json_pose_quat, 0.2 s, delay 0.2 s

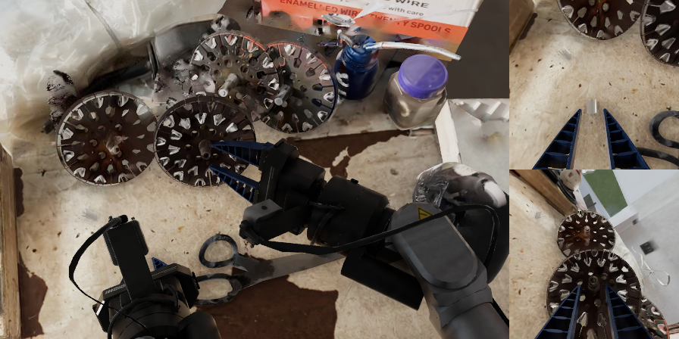R 478 39 78, 53 83 -18, 54 -16 83, 31. L 346 149 19, 65 23 -72, 34 -94 0, 29. Camera 138 12 825, 39 -2 -92, -5 -100 0
{"right": {"position": [0.478, 0.039, 0.078], "rotation": [0.001, -0.416, -0.647, -0.639], "gripper": 0.031}, "left": {"position": [0.346, 0.149, 0.019], "rotation": [0.062, -0.914, -0.160, -0.367], "gripper": 0.029}}

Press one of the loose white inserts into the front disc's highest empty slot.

{"right": {"position": [0.483, 0.044, 0.078], "rotation": [0.000, -0.418, -0.644, -0.641], "gripper": 0.030}, "left": {"position": [0.348, 0.150, 0.015], "rotation": [0.064, -0.914, -0.157, -0.367], "gripper": 0.028}}
